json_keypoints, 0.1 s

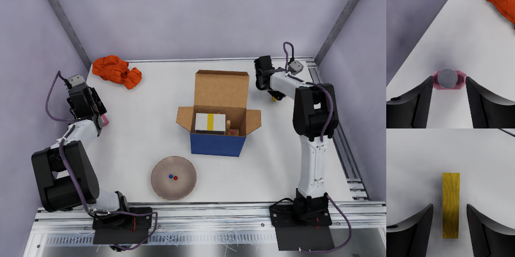R 516 -336 50, 40 -75 -53, -88 -48 1, 45. L 389 451 128, 75 44 -49, 51 -86 0, 46. Camera -137 47 855, 50 1 -86, -1 -100 -2
{"right": {"points": [467.9, -246.9, 114.4, 543.9, -321.0, 49.8, 487.2, -351.9, 50.7]}, "left": {"points": [298.6, 397.9, 186.5, 405.5, 422.6, 127.7, 372.0, 479.5, 127.8]}}

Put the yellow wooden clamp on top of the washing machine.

{"right": {"points": [468.0, -246.9, 114.4, 539.4, -323.5, 49.9, 491.9, -349.4, 50.7]}, "left": {"points": [299.8, 399.2, 190.5, 407.0, 423.5, 132.1, 373.7, 480.6, 132.2]}}
